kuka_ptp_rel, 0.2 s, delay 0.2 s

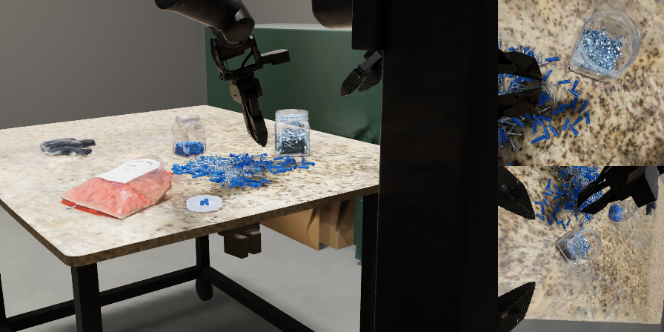R joints 49 -23 -9 -145 -14 49 11, 263 -245 152, 60 23 -76, 35 -94 0, 95. L joints -60 15 -98 -83 15 46 -41, 368 -54 50, -6 -26 -96, -97 26 -1, 15. Camera -880 826 382, 80 -54 -25, -56 -83 -2

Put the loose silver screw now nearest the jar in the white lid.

L: PTP_REL {A1 -0.21, A2 -1.76, A3 -0.32, A4 3.19, A5 -0.28, A6 -2.24, A7 -1.05}
L: GRIP(15.7)
